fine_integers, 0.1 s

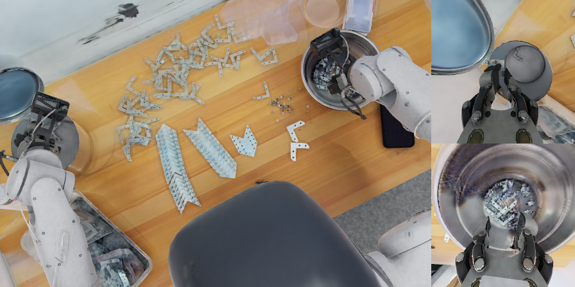R 361 -412 34, 25 2 -97, 10 -100 0, 57. L 527 265 144, 60 5 -80, -58 -66 -48, 5. Camera 172 14 1285, 14 -7 -99, -44 -90 0
36115,-41220,3391,-31025,-1509,-4026,5686,52668,26534,14356,-24857,11069,-8021,549

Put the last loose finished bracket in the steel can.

36010,-40861,4060,-31043,-2009,-3886,5717,52771,26362,13750,-24891,11182,-7961,0
